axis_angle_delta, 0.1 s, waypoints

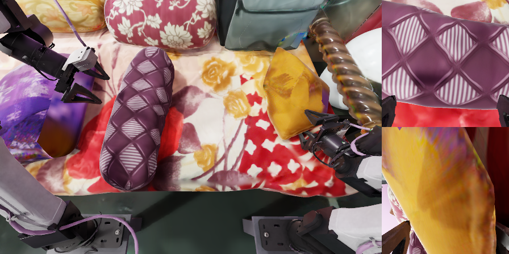R 323 -375 154, 89 24 -38, -37 -10 -93, 72. L 364 262 275, -5 -67 -74, -99 -5 11, 90. Camera 55 -3 648, 45 1 -90, 1 -100 -1

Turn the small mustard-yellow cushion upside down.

right position: 0.6 0.3 0.1; rotation: 0.32 -0.20 0.93 1.2; gripper: 7.2
left position: 1.3 1.9 0.5; rotation: 0.20 -0.98 -0.06 5.6
